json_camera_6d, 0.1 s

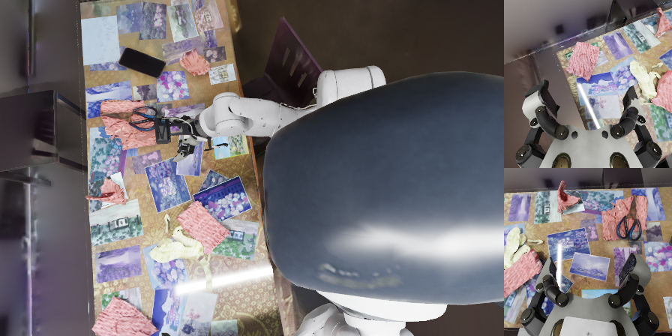R -253 -82 863, -79 25 56, -15 -97 21, 121. L -251 501 710, -80 -6 60, 23 -95 20, 121. Camera 1002, 0 -20 -98
{"right": {"position": [-0.253, -0.082, 0.863], "rotation": [-0.594, -0.079, -0.800, -0.153, -0.966, 0.209], "gripper": 0.121}, "left": {"position": [-0.251, 0.501, 0.710], "rotation": [-0.562, -0.295, -0.773, 0.227, -0.953, 0.198], "gripper": 0.121}}

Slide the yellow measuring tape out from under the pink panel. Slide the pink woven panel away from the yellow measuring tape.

{"right": {"position": [-0.247, -0.062, 0.867], "rotation": [-0.632, -0.063, -0.773, -0.207, -0.947, 0.246], "gripper": 0.081}, "left": {"position": [-0.251, 0.487, 0.723], "rotation": [-0.584, -0.313, -0.749, 0.248, -0.947, 0.202], "gripper": 0.080}}
